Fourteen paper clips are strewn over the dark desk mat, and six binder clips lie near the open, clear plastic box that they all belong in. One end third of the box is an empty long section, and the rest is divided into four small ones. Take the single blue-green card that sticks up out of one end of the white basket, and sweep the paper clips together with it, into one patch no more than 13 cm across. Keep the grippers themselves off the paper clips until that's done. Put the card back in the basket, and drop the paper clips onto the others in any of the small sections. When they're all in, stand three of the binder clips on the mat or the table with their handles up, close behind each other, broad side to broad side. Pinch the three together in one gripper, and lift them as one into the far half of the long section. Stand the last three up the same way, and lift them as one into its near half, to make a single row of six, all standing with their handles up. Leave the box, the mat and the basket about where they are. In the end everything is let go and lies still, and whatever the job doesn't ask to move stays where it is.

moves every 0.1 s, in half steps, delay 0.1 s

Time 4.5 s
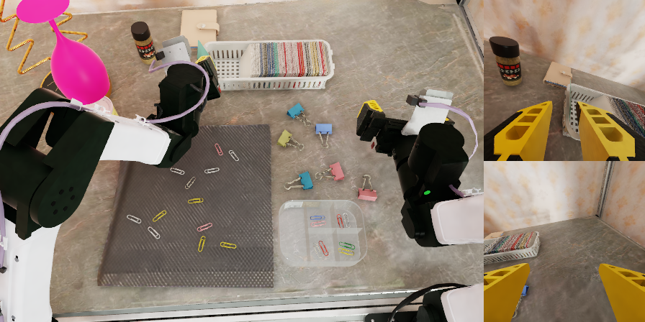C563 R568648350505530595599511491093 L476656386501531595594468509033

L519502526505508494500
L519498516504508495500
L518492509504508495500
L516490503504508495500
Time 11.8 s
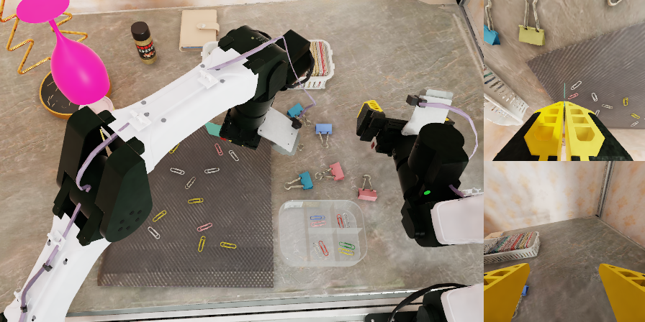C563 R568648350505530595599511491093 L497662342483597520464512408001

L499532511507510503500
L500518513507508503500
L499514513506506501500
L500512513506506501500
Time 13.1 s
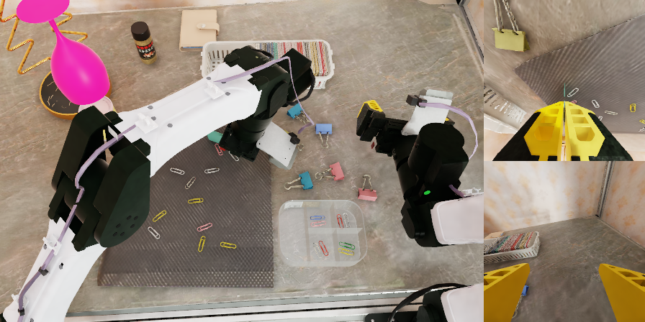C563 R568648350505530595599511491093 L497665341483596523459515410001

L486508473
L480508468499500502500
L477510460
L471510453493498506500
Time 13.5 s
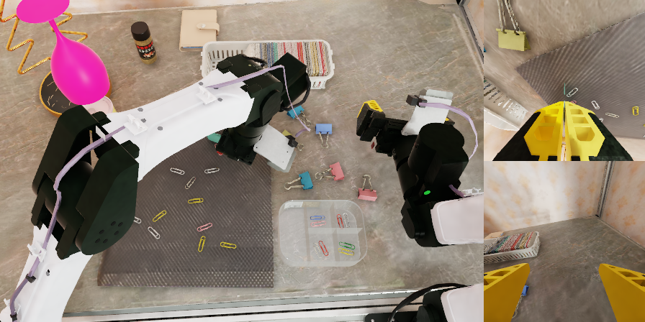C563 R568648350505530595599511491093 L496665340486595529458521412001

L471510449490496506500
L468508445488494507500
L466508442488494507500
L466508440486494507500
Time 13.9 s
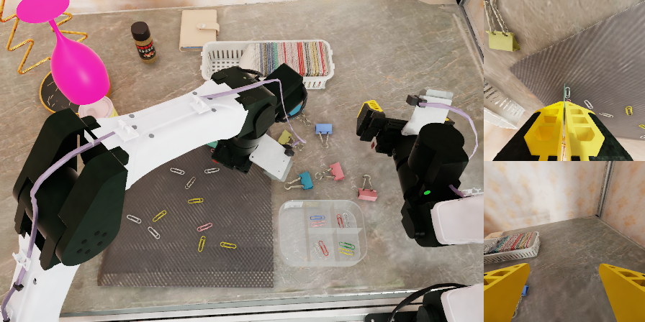C563 R568648350505530595599511491093 L495665337486594530457522412001

L465508439486494507500
L467506443487492505500
L467506443487492505500
L468506441487492505500
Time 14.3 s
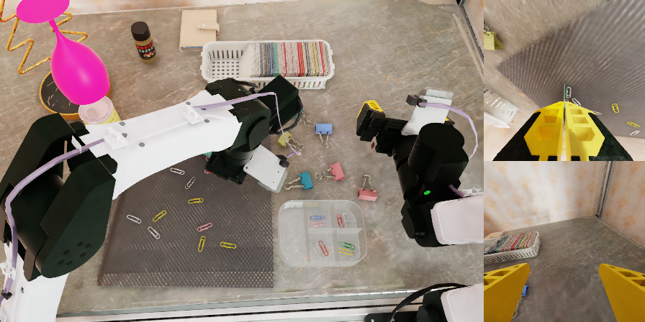C563 R568648350505530595599511491093 L492665332486594530457521412001

L466506440489494506500
L465506437486494507500
L467498443485494508500
L471490453485494508500
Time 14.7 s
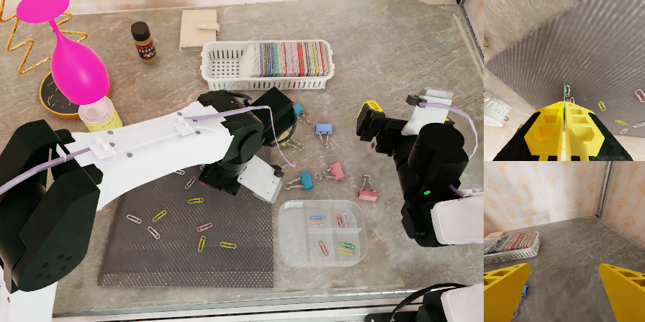C563 R568648350505530595599511491093 L490665327486595529457521412001

L471464467488492507500
L470440479488488507500
L446438512489458506500
L430440546492430503500
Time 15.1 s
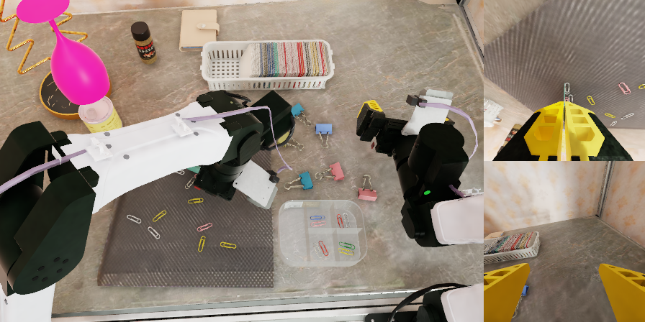C563 R568648350505530595599511491093 L487663324482595524459515410001

L404462568494404504500
L386488568489392508500
L391508563487388509500
L399510561486388507500
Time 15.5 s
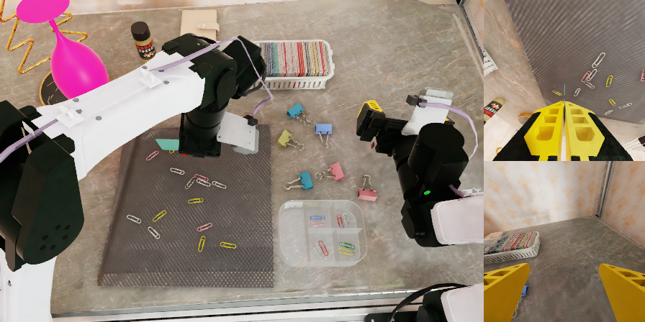C563 R568648350505530595599511491093 L476656338476596517501517402001

L417510565492398503500
L429514566496408498500
L457534526493438501500
L482552491490464502500
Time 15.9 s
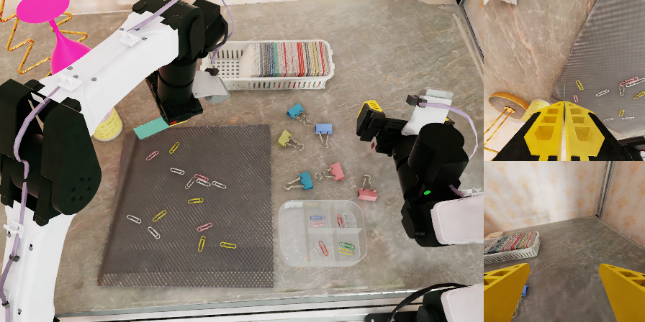C563 R568648350505530595599511491093 L464657353473596506546518413001

L495556469487482505500
L503556470488490503500
L508538484493494501500
L509526491496494500500
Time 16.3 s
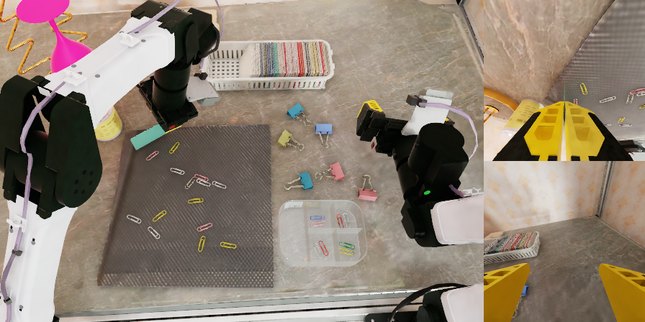C563 R568648350505530595599511491093 L462663351471596499555516418001

L506520492496494500500
L505520489495496502500
L503520488495496502500
L502520486495496502500
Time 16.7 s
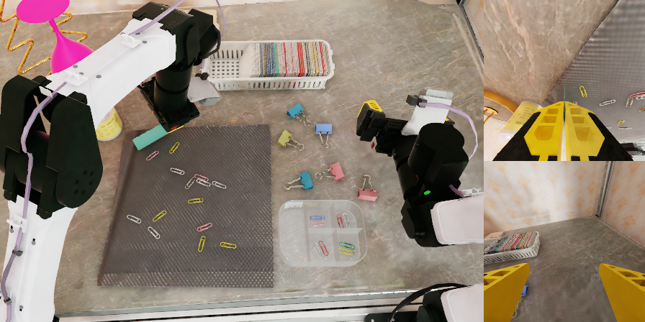C563 R568648350505530595599511491093 L462664352472596500555516418001

L501518487495496502500
L502514492
L500508496
L499506497
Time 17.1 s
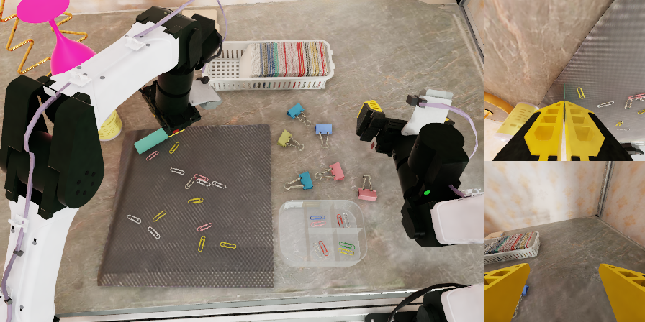C563 R568648350505530595599511491093 L463665350471596498556516419001

L499510497
L499514497
L499514497
L499514497
L499514497
L499514497
L499512497
L499514497
L499514497
L499514497
L506512487
L512510479
L521510470
L528510460
L534510452494498495500
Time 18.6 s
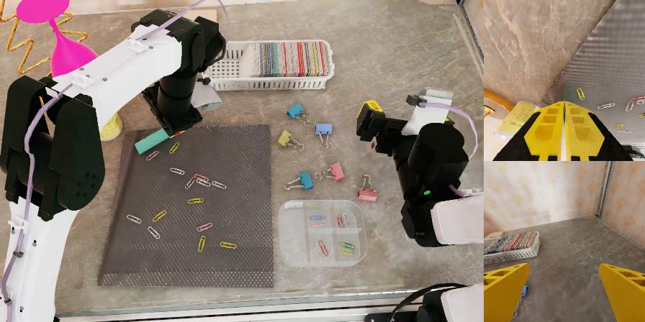C563 R568648350505530595599511491093 L463665350468595501556520420001

L541510442490500493500
L548510432487500490500
L552510423482500487500
L559510413478500485500
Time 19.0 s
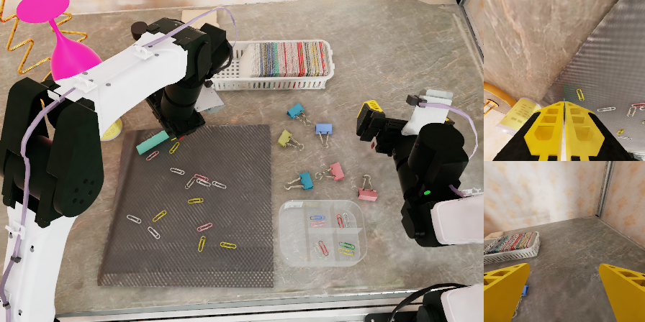C563 R568648350505530595599511491093 L464665349464593507556527422001

L562510406475502484500
L565510400474502481500
L566510396470504479500
L566510396470502479500
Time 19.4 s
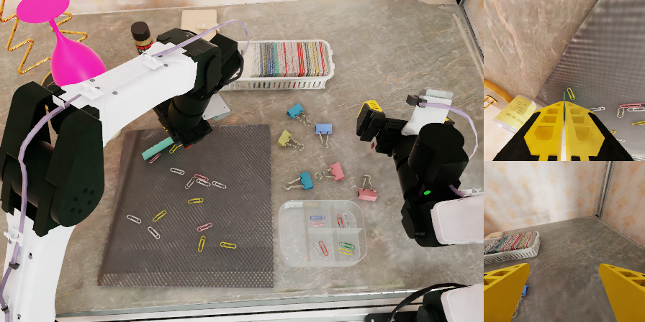C563 R568648350505530595599511491093 L467666346462592510556531423001

L565510396469502481500
L564510393469502481500
L565510391467502480500
L563510390467502480500
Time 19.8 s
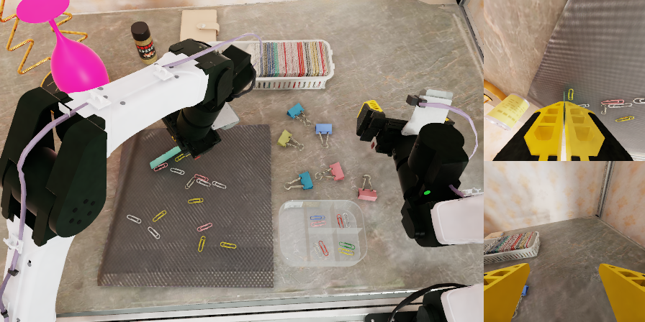C563 R568648350505530595599511491093 L471666341462592510556532423001

L562510392467502480500
L561510389466502482500
L561510389465502481500
L554502395465504481500
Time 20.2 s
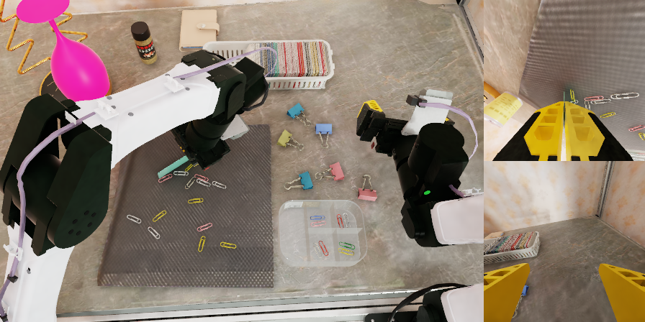C563 R568648350505530595599511491093 L475666336462592511556532423001

L548494399464504483500
L539476408464502483500
L529460419466500484500
L506446421469482481500
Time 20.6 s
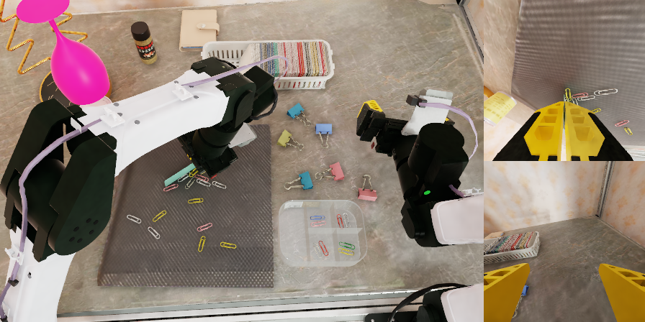C563 R568648350505530595599511491093 L478666331464593508557528423001

L481434427476464484500
L438436424484428486500
L403440428493400492500
L381446433498376495500
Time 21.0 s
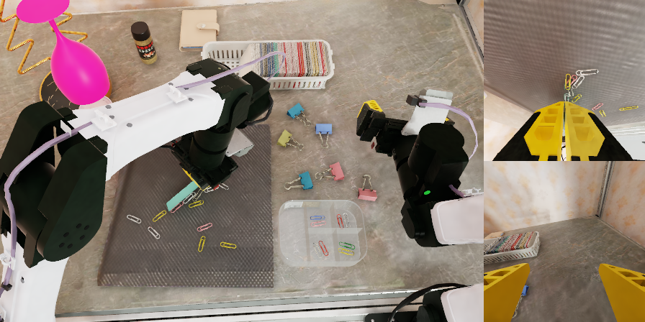C563 R568648350505530595599511491093 L477664320470595490572516433001

L383450447504366495500
L392458453510366494500
L402466460514368493500
L412476472518382495500
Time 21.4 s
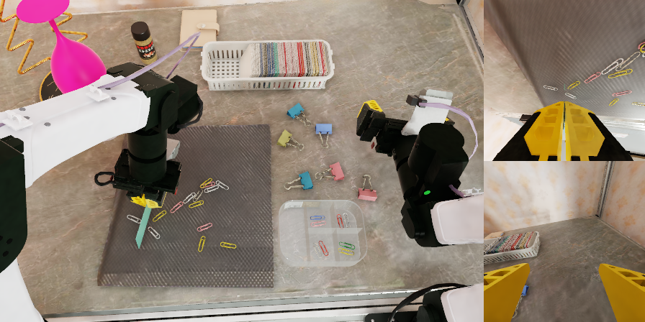C563 R568648350505530595599511491093 L456662309481594470598516490001

L419484480518394495500
L453504496517430497500
L485522508515462496500
L506524516512484497500
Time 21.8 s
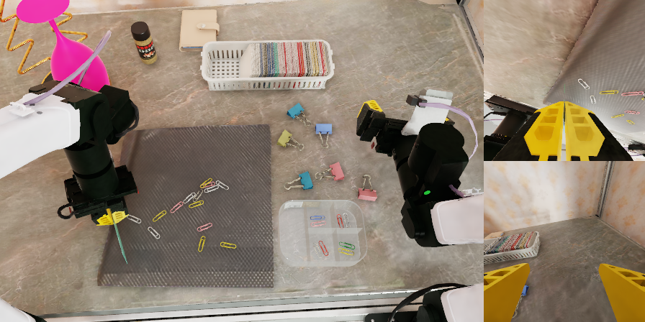C563 R568648350505530595599511491093 L443663304496594467590518540001

L509522513508494497500
L506514510508498497500
L506514510508500497500
L506512510506502496500
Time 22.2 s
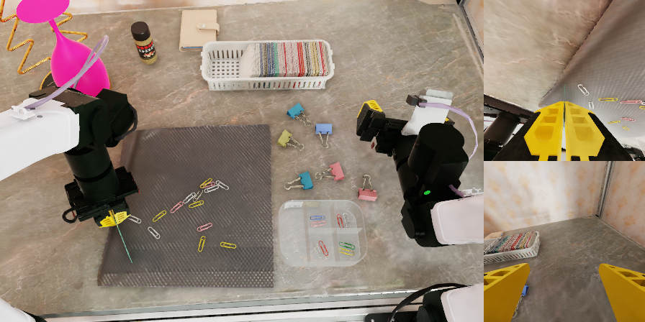C563 R568648350505530595599511491093 L444665305498595468588517545001

L505512509506502496500
L505512509506504496500
L505512509506504496500
L505512509506504496500
L506512510506504496500
L514508513506504496500
L523504517506504496500
L534504522506504496500
L544502529507502494500
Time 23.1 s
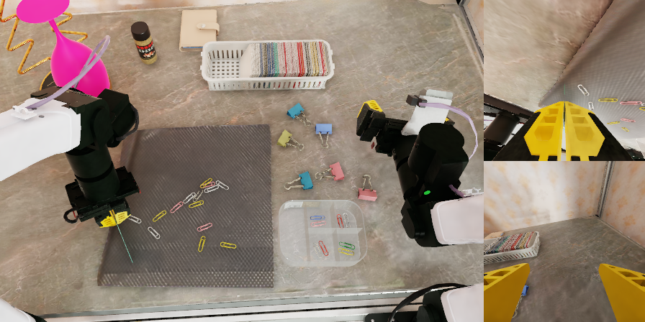C563 R568648350505530595599511491093 L444665305496594467587519545001

L554502532507502490500
L563502536509502486500
L573500541510502483500
L582500547513504477500
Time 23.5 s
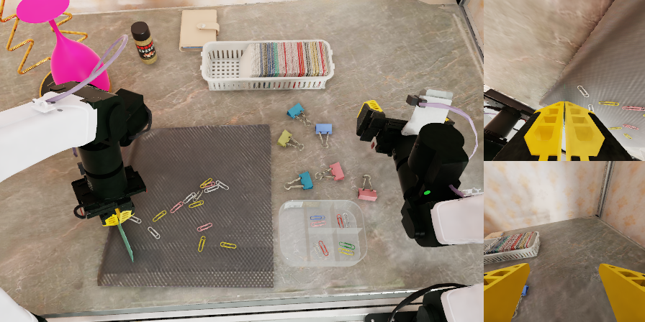C563 R568648350505530595599511491093 L445665305488592463585529545001

L591500552515504472500
L597500557517502468500
L604498560518502466500
L606498566521502466500
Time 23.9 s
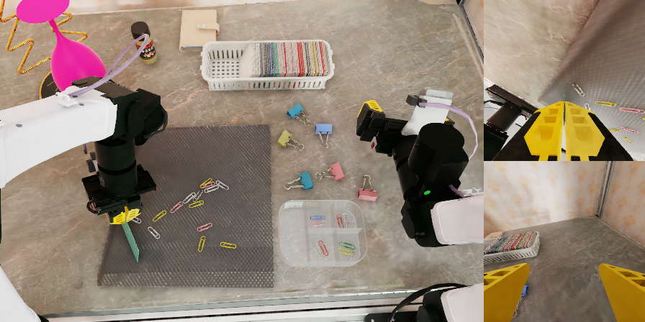C563 R568648350505530595599511491093 L448666305484591461584534543001

L607498568523502465500
L604498571525502465500
L602498575525502465500
L601498576527502466500
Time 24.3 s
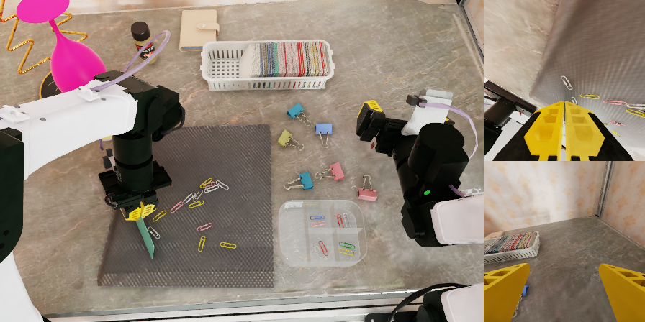C563 R568648350505530595599511491093 L454666307485590459584533542001

L598498577526502468500
L598498577528502469500
L598498579528502469500
L596498578528502469500
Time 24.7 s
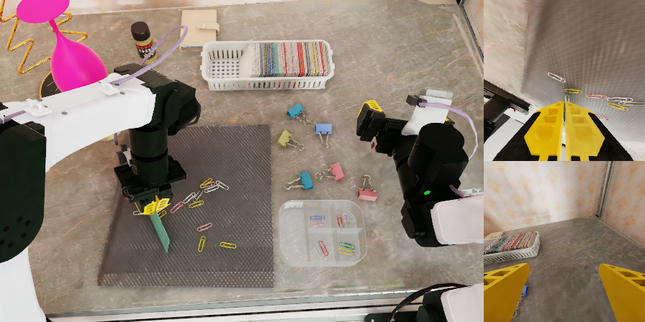C563 R568648350505530595599511491093 L461665310486590458584533542001

L596498578528502469500
L594498577529504472500
L587492574529504472500
L579486568528504473500
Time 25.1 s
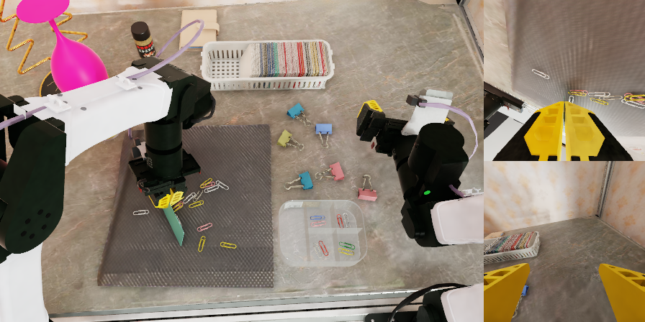C563 R568648350505530595599511491093 L466665313487590458585532543001

L566462558526508473500
L549438545523512475500
L548440511516548475500
L543446469507586477500
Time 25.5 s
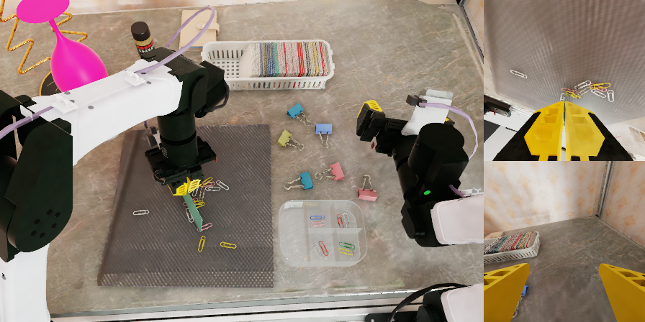C563 R568648350505530595599511491093 L475663319495594467589519542001

L548454441500618476500
L548454430499634475500
L541454427499640475500
L534454428498642477500
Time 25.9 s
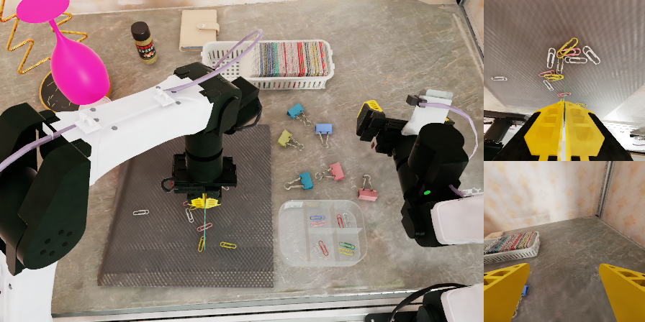C563 R568648350505530595599511491093 L484663309488594469599510493001

L530454428498642477500
L528454431497642479500
L526454435499636479500
L529456438501632478500
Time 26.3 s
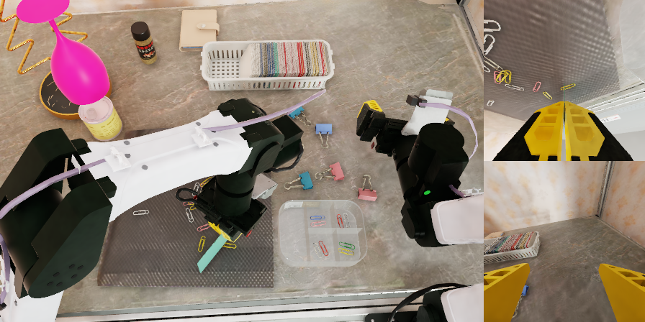C563 R568648350505530595599511491093 L494663294479595475569496427001

L515474463503600484500
L504490486506570487500
L493502514507540490500
L492506532509522491500
